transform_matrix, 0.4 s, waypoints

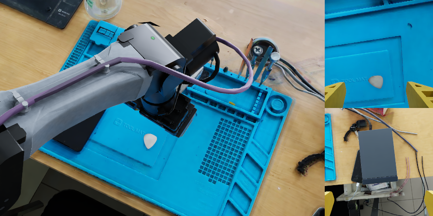R 274 -296 311, 47 1 -88, 0 -100 -1, 93. L 373 133 69, 5 1 -100, -6 -100 -1, 60. Camera 161 -13 783, 29 20 -94, 51 -86 -2
right matrix: 0.880 0.005 0.475 0.274 -0.001 -1.000 0.013 -0.296 0.475 -0.012 -0.880 0.311; gripper: 0.093
left matrix: 0.997 -0.056 0.047 0.373 -0.056 -0.998 0.009 0.133 0.046 -0.011 -0.999 0.069; gripper: 0.060

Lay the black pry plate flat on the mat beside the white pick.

left matrix: 0.967 0.066 0.248 0.489 0.059 -0.998 0.036 0.137 0.250 -0.020 -0.968 0.075; gripper: 0.093
